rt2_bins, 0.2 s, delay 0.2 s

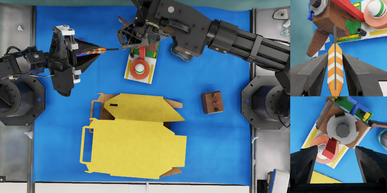R 185 -2 198, 14 10 -99, 37 -93 -4, 48. L 145 147 186, 35 -76 -56, -78 10 -62, 17. Camera 3 -3 722, 2 0 -100, 2 -100 0

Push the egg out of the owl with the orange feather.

0 128 126 128 136 131 155 35 128 124 128 145 113 110 255
